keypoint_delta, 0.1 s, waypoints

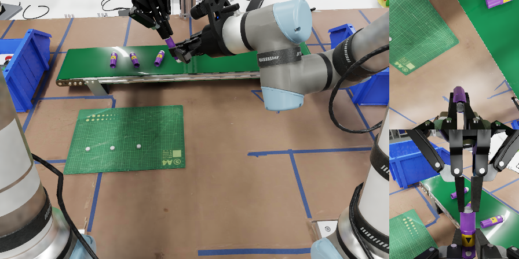R -49 430 624, -73 50 46, 53 0 85, 18. L -71 392 637, 43 87 -26, 53 0 85, 10. Camera 631, 0 76 65, 100 1 0

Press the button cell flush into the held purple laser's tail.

R500500500509499515490499485 L500501500495499491506499508
